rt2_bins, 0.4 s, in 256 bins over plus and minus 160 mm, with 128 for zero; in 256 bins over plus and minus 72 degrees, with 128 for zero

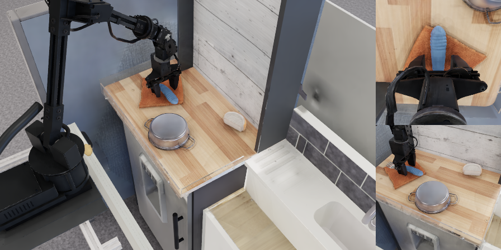R 309 126 23, 1 0 -100, -100 -4 -1, 44. Camera -42 -545 700, 36 58 -73, 84 -54 -1

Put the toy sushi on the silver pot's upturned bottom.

0 132 121 144 128 127 128 51
